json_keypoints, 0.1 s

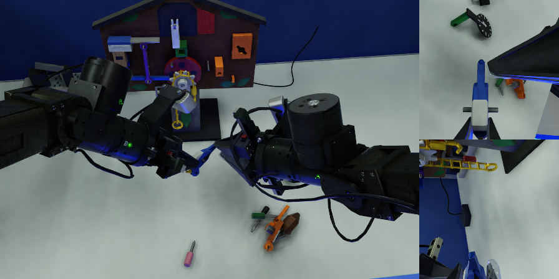R 355 -35 159, 60 67 -44, -20 -41 -89, 18. L 343 19 150, 15 -75 -64, -79 -48 38, 11. Camera -43 22 618, 68 -6 -73, -9 -100 0
{"right": {"points": [282.8, -115.1, 211.7, 358.8, -27.2, 176.2, 351.3, -42.8, 142.2]}, "left": {"points": [324.6, 108.7, 227.6, 330.1, 11.0, 156.4, 354.9, 26.1, 144.5]}}

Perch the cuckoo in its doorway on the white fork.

{"right": {"points": [287.2, -110.5, 209.5, 363.6, -22.4, 175.3, 356.3, -37.8, 140.9]}, "left": {"points": [324.8, 108.7, 227.4, 334.6, 13.8, 154.1, 350.4, 23.4, 146.5]}}
